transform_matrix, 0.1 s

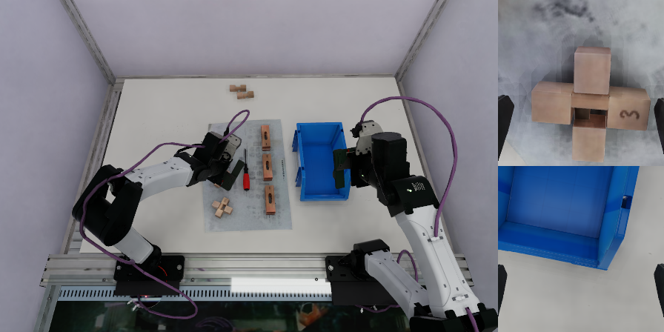R 222 -259 201, 72 16 -67, 22 -98 -1, 87. L 294 109 33, 51 -25 -82, -53 -84 -8, 79. Camera -173 1 948, 48 2 -88, 1 -100 -2
right matrix: 0.659 0.218 0.720 0.222 0.143 -0.976 0.165 -0.259 0.738 -0.006 -0.674 0.201; gripper: 0.087
left matrix: 0.672 -0.534 0.513 0.294 -0.478 -0.842 -0.250 0.109 0.566 -0.078 -0.821 0.033; gripper: 0.079

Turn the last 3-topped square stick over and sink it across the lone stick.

right matrix: 0.659 0.218 0.720 0.222 0.143 -0.976 0.164 -0.259 0.739 -0.005 -0.674 0.201
left matrix: 0.650 -0.525 0.549 0.295 -0.449 -0.849 -0.280 0.108 0.613 -0.065 -0.787 0.065; gripper: 0.080
